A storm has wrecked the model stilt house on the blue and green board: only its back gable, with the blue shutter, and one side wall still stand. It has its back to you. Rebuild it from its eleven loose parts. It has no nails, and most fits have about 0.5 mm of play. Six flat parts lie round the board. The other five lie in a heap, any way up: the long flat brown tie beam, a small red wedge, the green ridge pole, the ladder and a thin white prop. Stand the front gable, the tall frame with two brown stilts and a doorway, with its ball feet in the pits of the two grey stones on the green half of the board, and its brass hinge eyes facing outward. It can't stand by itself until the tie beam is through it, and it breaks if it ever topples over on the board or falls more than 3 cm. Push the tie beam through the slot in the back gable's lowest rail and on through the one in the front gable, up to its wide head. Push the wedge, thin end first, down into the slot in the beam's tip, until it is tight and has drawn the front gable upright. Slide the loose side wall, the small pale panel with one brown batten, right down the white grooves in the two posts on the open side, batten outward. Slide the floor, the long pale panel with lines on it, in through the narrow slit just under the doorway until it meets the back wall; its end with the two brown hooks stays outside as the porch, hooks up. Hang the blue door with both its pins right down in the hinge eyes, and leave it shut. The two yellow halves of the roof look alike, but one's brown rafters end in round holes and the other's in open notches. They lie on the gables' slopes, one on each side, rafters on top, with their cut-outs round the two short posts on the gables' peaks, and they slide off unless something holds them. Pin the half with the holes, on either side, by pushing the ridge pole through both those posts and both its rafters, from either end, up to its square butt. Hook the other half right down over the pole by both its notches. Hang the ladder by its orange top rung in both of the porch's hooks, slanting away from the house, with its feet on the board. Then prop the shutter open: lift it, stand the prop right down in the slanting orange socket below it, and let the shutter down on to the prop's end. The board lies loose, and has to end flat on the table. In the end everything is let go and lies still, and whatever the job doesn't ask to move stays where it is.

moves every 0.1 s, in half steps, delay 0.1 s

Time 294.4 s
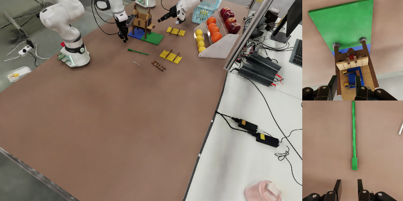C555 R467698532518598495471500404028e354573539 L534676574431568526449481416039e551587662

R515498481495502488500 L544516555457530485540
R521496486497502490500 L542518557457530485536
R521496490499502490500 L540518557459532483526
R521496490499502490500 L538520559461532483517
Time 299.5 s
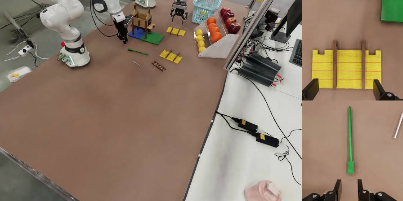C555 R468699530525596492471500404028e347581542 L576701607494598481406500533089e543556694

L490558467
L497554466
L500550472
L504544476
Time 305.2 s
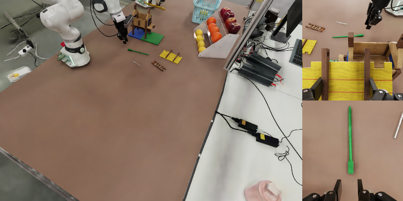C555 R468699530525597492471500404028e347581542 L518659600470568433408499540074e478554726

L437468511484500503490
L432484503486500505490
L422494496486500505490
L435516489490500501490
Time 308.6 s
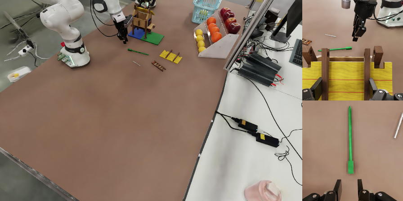C555 R468699530525597492471500404028e347581542 L499667593469560426408501539074e478554721

L498502494
L498502494
L498502496
hold
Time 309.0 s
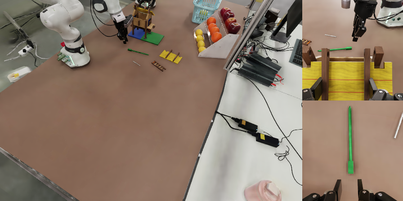C555 R468699530525597492471500404028e347581542 L499667593469560426408501539074e478554721

hold
hold
hold
L500502498
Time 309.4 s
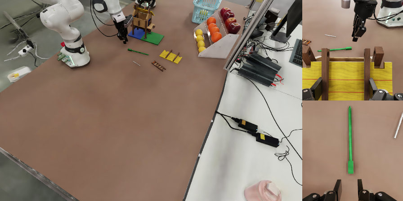C555 R468699530525597492471500404028e347581542 L499667593469560426408501540074e478554720

L498502496
L498504496
L498504494
L498504494
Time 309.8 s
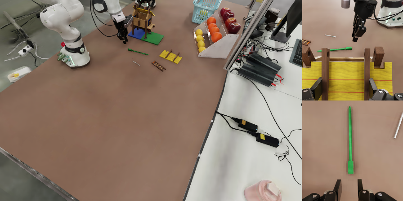C555 R468699530525597492471500404028e347581542 L499668592469560426408501540074e478554720

L498504494
L498502496
hold
hold
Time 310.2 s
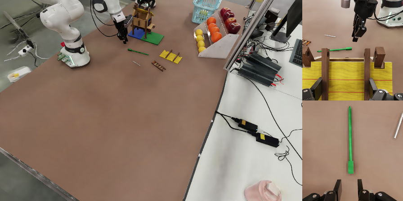C555 R468699530525597492471500404028e347581542 L498668591469560426408501540074e479554719

hold
R514524495
R527542492
R531548492
R531550494
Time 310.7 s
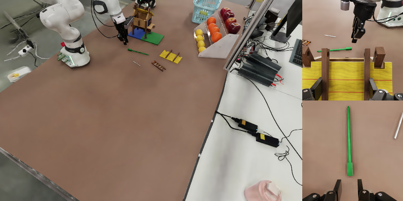C555 R469703529526596491469499405028e351582545 L498668591469560426408501540074e479554719

R528544500
R522542504
R518536505
R516530505
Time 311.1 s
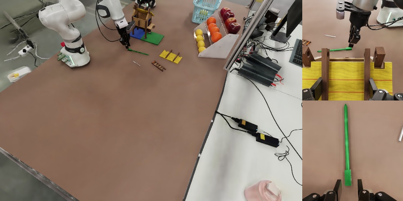C555 R472710528525597491468500405028e359583551 L498668591469560426408501540074e479554718

R514520503
R512518503
R510516501
R508518501
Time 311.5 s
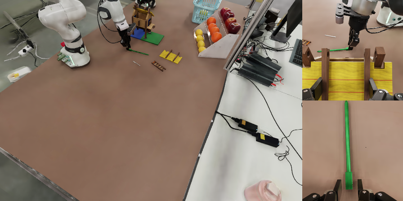C555 R473713528524597492468500405028e362584553 L498668591469560426408501540074e479554718

R508518501
R510514499
R512512499
R512508497
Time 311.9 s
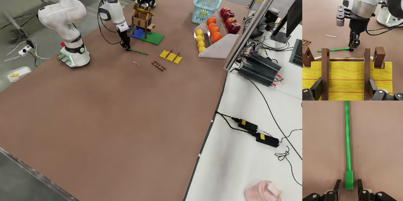C555 R472715529524597493469500405028e363585553 L498668591469560426408501540074e479554718

R514504497
R512502495
R512502495
R512502495
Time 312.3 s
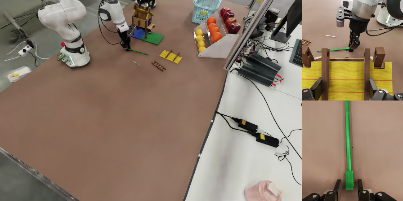C555 R473715529524597493469501405028e363585554 L498668591469560426408501540074e479554718

R510502497
R508500497
R504500498
hold
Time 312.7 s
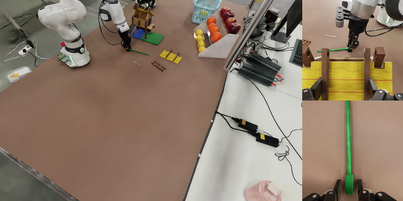C555 R474715528525596492471499404028e363587555 L498668591469560426408501540074e479554718

hold
R498502502
R498502504
R496502504
R496502502
R496500502
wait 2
R496500502502502502472
